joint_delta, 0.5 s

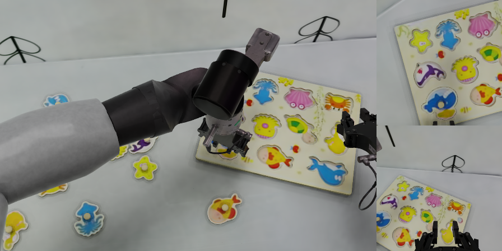R joints -10 34 2 -124 43 54 -14, 462 -256 158, 80 14 -58, 18 -98 1, 25. L joints -74 5 94 -65 -140 52 61, 459 -43 56, 11 -7 -99, -46 -89 1, 21. Camera 115 21 847, 44 0 -90, 0 -100 0

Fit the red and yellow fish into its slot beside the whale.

R506514489500505515515499 L496516498497525538476499
